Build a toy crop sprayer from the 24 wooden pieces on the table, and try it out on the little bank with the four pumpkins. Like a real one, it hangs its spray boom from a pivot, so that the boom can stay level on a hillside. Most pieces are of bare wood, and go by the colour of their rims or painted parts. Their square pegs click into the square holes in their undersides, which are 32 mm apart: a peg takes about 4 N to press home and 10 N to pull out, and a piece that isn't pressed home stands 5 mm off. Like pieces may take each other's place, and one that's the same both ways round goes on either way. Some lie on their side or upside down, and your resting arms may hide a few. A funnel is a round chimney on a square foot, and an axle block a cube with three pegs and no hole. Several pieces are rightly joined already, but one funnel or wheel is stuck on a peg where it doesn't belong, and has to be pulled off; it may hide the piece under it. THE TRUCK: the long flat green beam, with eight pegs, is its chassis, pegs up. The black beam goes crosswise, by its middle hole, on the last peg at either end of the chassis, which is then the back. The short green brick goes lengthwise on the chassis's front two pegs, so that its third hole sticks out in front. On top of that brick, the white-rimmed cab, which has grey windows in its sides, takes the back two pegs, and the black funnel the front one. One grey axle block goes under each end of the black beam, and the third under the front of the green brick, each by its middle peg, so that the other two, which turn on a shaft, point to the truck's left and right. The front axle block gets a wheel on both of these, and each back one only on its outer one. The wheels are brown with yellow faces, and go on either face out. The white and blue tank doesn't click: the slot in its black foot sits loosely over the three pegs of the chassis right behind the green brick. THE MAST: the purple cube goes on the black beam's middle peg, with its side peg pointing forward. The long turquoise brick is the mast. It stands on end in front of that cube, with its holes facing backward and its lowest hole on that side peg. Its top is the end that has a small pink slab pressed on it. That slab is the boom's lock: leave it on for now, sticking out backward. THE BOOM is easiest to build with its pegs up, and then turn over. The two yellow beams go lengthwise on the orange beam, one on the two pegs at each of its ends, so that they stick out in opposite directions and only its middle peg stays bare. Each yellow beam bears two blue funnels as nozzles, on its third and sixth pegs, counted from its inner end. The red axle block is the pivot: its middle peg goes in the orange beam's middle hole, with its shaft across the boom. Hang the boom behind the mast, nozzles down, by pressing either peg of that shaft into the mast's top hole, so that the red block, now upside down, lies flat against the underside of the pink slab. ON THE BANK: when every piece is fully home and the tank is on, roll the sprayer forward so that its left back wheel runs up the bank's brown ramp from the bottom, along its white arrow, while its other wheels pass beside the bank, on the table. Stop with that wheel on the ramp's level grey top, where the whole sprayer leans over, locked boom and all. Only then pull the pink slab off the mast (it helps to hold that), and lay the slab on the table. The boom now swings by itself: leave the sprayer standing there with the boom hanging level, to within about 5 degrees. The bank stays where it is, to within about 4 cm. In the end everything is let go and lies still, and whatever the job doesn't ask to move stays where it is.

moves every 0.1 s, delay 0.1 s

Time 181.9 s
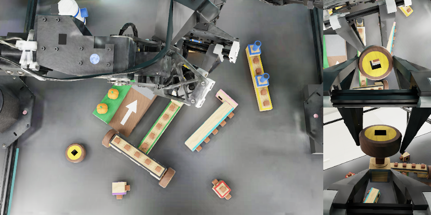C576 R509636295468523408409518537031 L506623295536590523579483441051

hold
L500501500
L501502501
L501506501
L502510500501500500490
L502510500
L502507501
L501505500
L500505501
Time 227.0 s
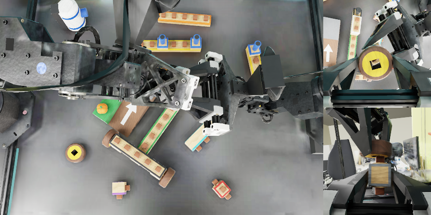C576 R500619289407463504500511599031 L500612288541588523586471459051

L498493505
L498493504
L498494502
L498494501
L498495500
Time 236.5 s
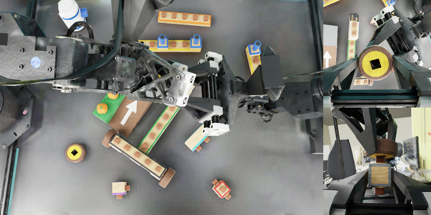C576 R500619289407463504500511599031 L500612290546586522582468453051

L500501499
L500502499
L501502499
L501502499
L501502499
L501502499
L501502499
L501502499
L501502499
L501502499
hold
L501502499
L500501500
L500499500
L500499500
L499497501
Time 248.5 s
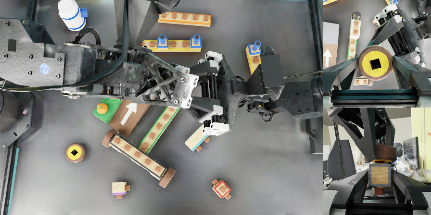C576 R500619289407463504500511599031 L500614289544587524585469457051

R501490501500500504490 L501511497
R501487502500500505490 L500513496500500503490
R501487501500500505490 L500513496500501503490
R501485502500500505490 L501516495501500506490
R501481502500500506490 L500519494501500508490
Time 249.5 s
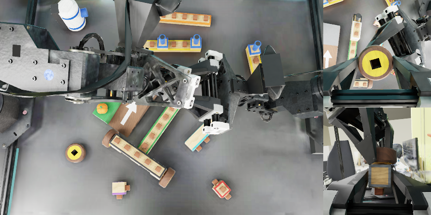C576 R500618290407462504500510599031 L501614290544586526585469458051

R501482502500501506490 L500517494496502506490
R501481502499501506490 L500517494500500505490
R501481502500500507490 L500517493501500505490
R501482501500500506490 L500517493501500505490
R501483502500500506490 L500519492500500505490
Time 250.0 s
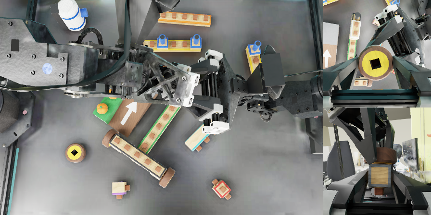C576 R500618290408462504500511599031 L501614290544586525585469458051

R501486501500500504490 L500521493500500505490
R501488501500501504490 L500522492499501505490
R501488500500500504490 L500521492499501505490
R501488500500500504490 L500521492499501505490
R501489500500500503490 L500522492499501505490
R501489500500500503490 L500522492499501505490
R501495500500500502490 L500511496500500503490
R500500500500500500490 L500500500500500500490
L498497500
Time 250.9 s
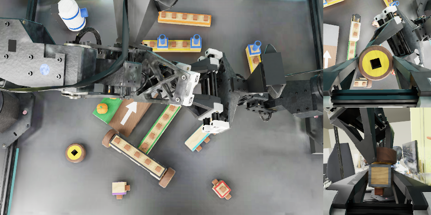C576 R500617290408460504500511599031 L501613290544586526585469458051

L497496500499500499490
L496493499
R501504500 L495492499499500498490
R501505500 L495493499
R501505499 L496495500
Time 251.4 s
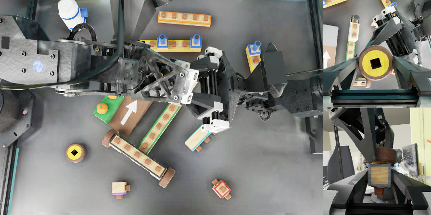C576 R500615290409458504500511599031 L501611290546585525584467458051

R500507500 L495496499
R500507500 L495497499
R500507501 L495497499
R500506500 L495496499
R500506501 L495496500
R500506501 L496496500
R500505500 L496496500
R501505501 L496496500
R500506501 L496497500
R500506501 L496496500
R500503501500500500490 L498498500
R501500499 L500500500
R500500500500500500516
R500501500500500500516
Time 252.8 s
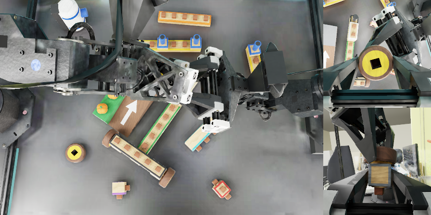C576 R500615290409458504500510599032 L501611290546585525584466458051

R500501500500500500513
R499506500
R498507500
R498506500
R498506500
R500506499
R502507499
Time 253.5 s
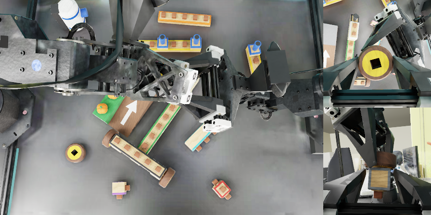C576 R500613290410457504500510599045 L501611290546585525584467458051

R512510499
R520514499
R527514498
R531515497
R533515497 L496505500499500503490
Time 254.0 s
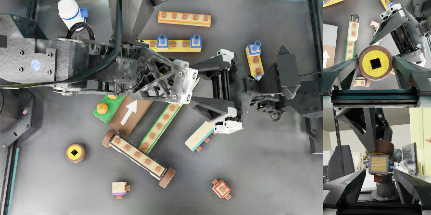C576 R507618290409458504500510599045 L501611290546585525584466458051

R533516497 L494509500497499506490
R532515498 L482523498491499515490
R531513498501500500500 L472534497486499523490
R522506498510503500500 L477532499488499521490
R514499498518507500500 L486525501491499515490
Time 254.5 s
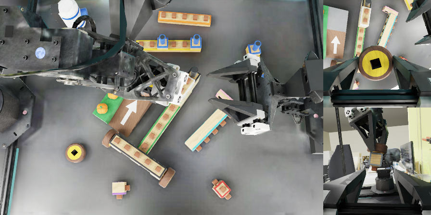C576 R520623290410457505501508600045 L494616289531594516589476462050

R503501497532512496500 L494517500495500508490
R495507496542515491500 L499513500498500505490
R491511494548515489500 L501510499499500504490
R490512493550515489500 L501509500500500503490
R490511494550513490500 L502509500
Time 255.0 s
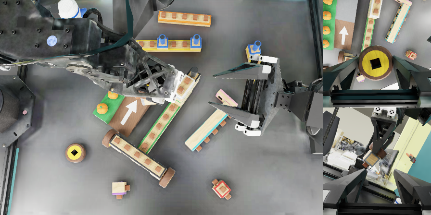C576 R520624289407464499519450584045 L491619289524597511591482464050

R490511494551512490500 L502507500
R491511496551510492500 L502506500
R491511496551509492500 L501504500
R493511498552508493500
R494510498552506493500
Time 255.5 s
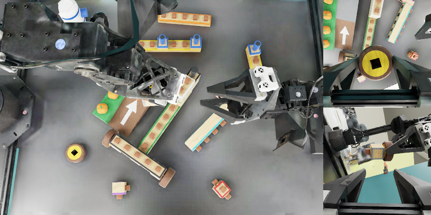C576 R517629286402481493518402513045 L491621289522597511592483464050

R495511500552505494500
R495510501552504494500
R496510502552502494500
R497510503553501494500
R497502506549501497500
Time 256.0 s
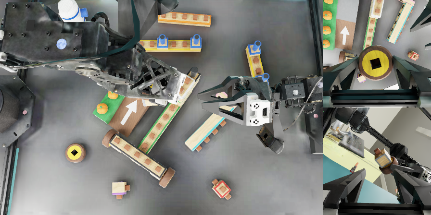C576 R516634286401499490508426433045 L491622289521597511592484464050

R497494508545501499500
R489481510531502503500
R481472510518503506500
R472478506508502505500
R465489502503501503500
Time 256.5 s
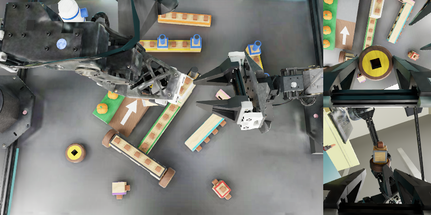C576 R512628290400502493506471404045 L491622289521597511592484464050

R472496499
R482498496
R491499494
R494499495
R496499495
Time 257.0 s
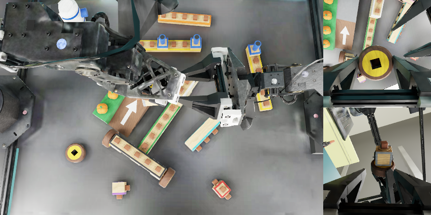C576 R504626291400500495505473404045 L491622289521597511592484464050

R497499495
R497499496
R497498496
R498498497
R499500497
hold
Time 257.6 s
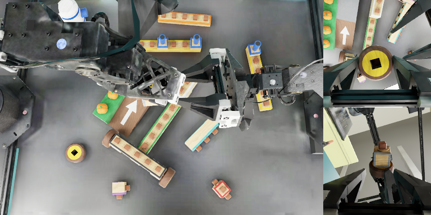C576 R503626290400500494506473404045 L491622289521597511592484464050

hold
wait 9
R498500500499501500500
R495500498
R486498497498501500500
R479499497497501499500
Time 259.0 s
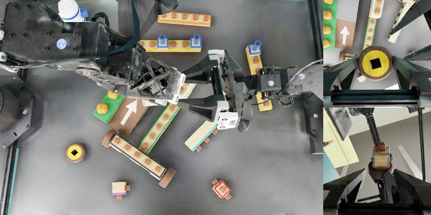C576 R502626290400499494505472404045 L491622289521597511592484464050

R476499497
R476500498
R483500499
R490499500
R496499500
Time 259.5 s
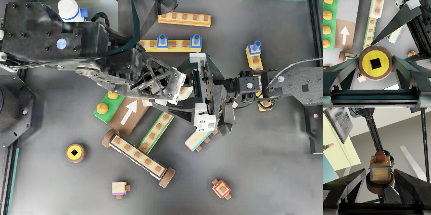C576 R493626289400500495504470405045 L491622289521597511592484464050

hold
hold
hold
R500499500500500500496
hold
hold
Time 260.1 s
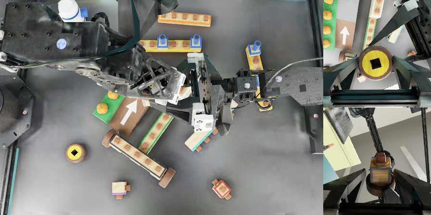C576 R492626289400500495504470405043 L491622289521597511592484464050

hold
hold
hold
R500499500500500500460
R500499500500500500460
R500499500500500500470
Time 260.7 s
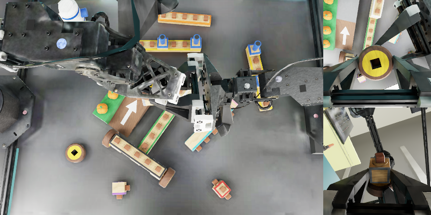C576 R492626289400500495504470405031 L491622289521597511592484464050

R500499500500500500470
R501499500500500500470
hold
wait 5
L500500500500500500514
L500500499500500500506
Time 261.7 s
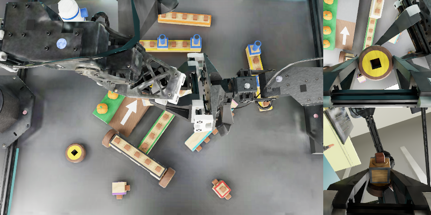C576 R492626289400501495504470405031 L491622289521597511592484464051

L500500499500500500505
hold
R500502501
hold
R500502501 L499498500
L499496500
R500502500 L497487498
L495479497
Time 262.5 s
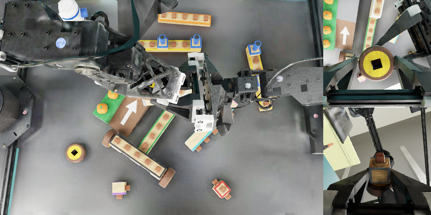C576 R492625289400500495505470405031 L491621289522597511592484464057

L494484485500504499504
L493492473501507497500
L486512459501512497500
R500502501 L479531452502516498500
R501506502500501497490 L469546454502516500500
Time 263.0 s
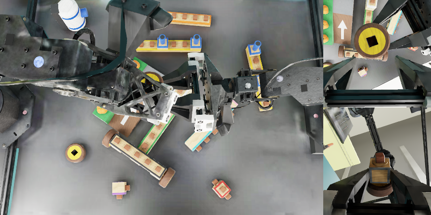C576 R492625289400500495505470405031 L488620280524597509588482455060

R502509503500501494490 L461553459502516501500
R514527508501504479490 L454555468503515502500
R525541512502507467490 L451556474503515502500
R543549514501508458490 L447556481503515503500
R557554512500508454490 L444557485503515504500
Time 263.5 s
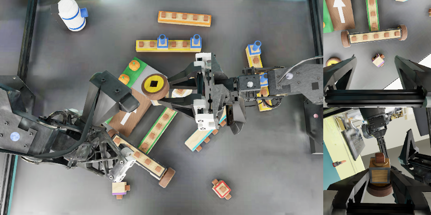C576 R498636291404528501491471405031 L470643264525597506575485435060

R569548509500506454490 L442557492503514505500
R577544502498503455490 L441556496503513506500
R582536496496502457490 L441556503504512507500
R585530495496502459490 L441556508505512507500
R582521493496500462490 L451553511505510507500
